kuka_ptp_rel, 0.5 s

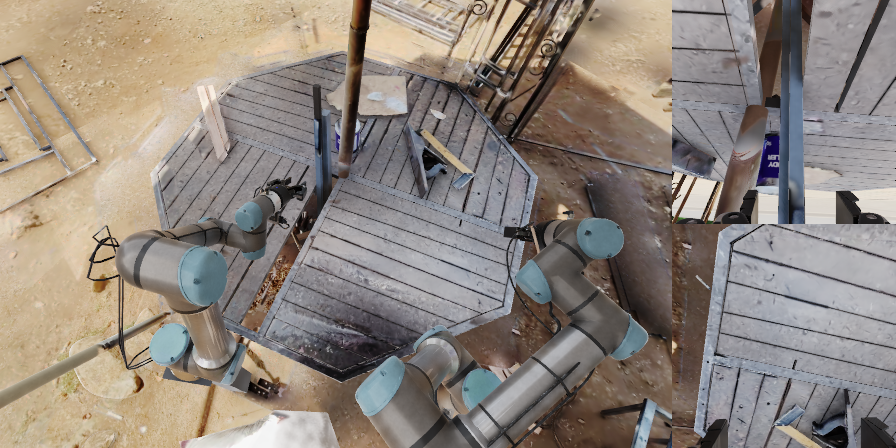R joints 46 -126 110 -95 -70 -41, 379 -494 422, 49 2 -87, -1 100 1, 87. L joints -96 -105 -128 22 80 0, 601 191 216, 82 -26 -50, 26 96 -8, 55. Camera -149 -61 1298, 49 7 -87, 15 -99 0

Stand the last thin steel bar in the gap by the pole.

R: GRIP(87.4)
L: PTP_REL {A1 -0.06, A2 -0.06, A3 0.06, A4 0.04, A5 0.08, A6 -0.02}
L: GRIP(54.6)
